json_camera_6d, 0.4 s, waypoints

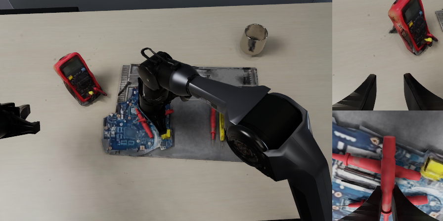R -39 17 762, -5 47 88, 33 84 -43, 10. L -327 -3 621, 11 -33 94, 99 13 -7, 29. Camera 715, 0 -46 -89
{"right": {"position": [-0.039, 0.017, 0.762], "rotation": [0.941, -0.271, 0.201, 0.334, 0.839, -0.430], "gripper": 0.010}, "left": {"position": [-0.327, -0.003, 0.621], "rotation": [0.099, -0.935, -0.340, 0.989, 0.130, -0.069], "gripper": 0.029}}

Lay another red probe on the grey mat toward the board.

{"right": {"position": [-0.040, -0.003, 0.726], "rotation": [0.937, -0.261, 0.233, 0.333, 0.869, -0.366], "gripper": 0.002}, "left": {"position": [-0.327, -0.003, 0.621], "rotation": [0.097, -0.935, -0.340, 0.989, 0.128, -0.070], "gripper": 0.029}}
